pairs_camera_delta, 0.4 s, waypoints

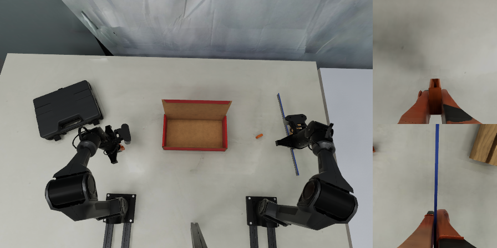R 435 85 899, 4 28 96, 100 -10 -1, 2. L -292 107 929, 13 38 91, 29 87 -41, 10. Camera 971, 0 -31 -95

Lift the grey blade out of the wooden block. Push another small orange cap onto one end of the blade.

R: position x=-78 y=+61 z=-51 rotation rx=+5.9 ry=-5.3 rz=-25.8 grip=-2 | L: position x=+66 y=-5 z=-21 rotation rx=-1.5 ry=-4.9 rz=+9.4 grip=-10
